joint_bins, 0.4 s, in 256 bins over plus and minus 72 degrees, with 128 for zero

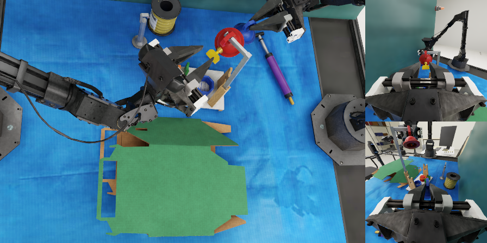R joints -71 15 35 80 82 -138, 233 -175 167, -36 91 -20, 93 36 -2, 6. L joints -10 2 34 118 57 -135, 73 1 281, 62 -79 -1, -79 -62 1, 21. Camera -249 189 892, 29 -22 -93, -5 -98 21

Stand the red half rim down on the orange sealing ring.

128 128 128 128 128 128 0 128 128 128 128 128 128 100
